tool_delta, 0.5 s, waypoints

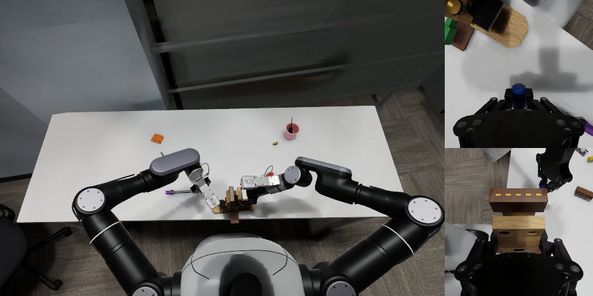R 53 962 250, -72 70 -6, -7 1 100, 48. L -109 1062 305, 8 99 -6, -83 4 -55, 15. Camera 1159, -2 90 43, 100 2 0

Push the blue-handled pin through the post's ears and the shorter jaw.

R500500500500500500457 L514467368513538445485
